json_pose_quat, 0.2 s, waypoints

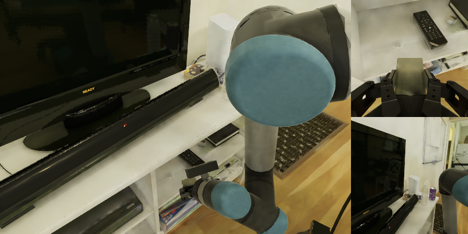R 409 281 94, 61 -23 -76, -34 -94 1, 46. Camera 123 615 768, 57 -51 -64, -66 -75 1
{"arm": {"position": [0.409, 0.281, 0.094], "rotation": [0.065, 0.924, -0.163, 0.340], "gripper": 0.046}}

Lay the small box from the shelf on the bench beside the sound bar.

{"arm": {"position": [0.350, 0.260, 0.189], "rotation": [0.030, 0.963, -0.111, 0.244], "gripper": 0.030}}
